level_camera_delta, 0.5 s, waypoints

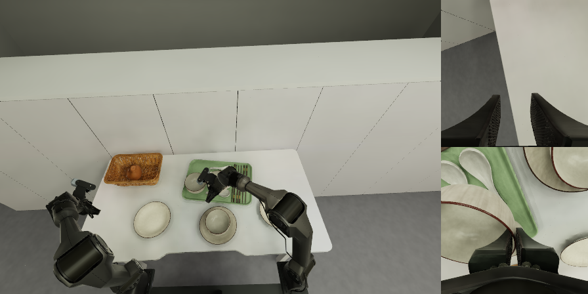R -64 843 448, -31 93 21, -48 4 -88, 4. L -603 778 346, -35 87 35, 88 43 -18, 26. Camera 987, -2 76 65, 100 3 0

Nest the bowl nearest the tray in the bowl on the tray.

R390488539504482501496 L500500500
